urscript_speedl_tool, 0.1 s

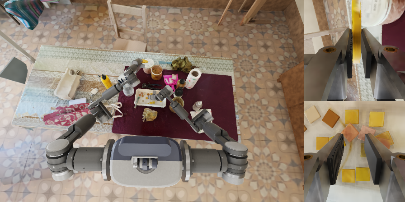R 13 1242 464, -13 93 34, 99 13 3, 26. L -77 1051 691, 18 71 68, -17 71 -69, 9. Camera 1271, 1 94 33, 100 -1 0

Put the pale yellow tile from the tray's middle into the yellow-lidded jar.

speedl(in_tool([-0.005, 0.000, 0.015, -0.03, 0.00, -0.01]), a=5) # right
rq_move(160) # right
speedl(in_tool([0.000, 0.000, 0.000, 0.00, 0.00, 0.00]), a=5) # left
rq_move(242) # left
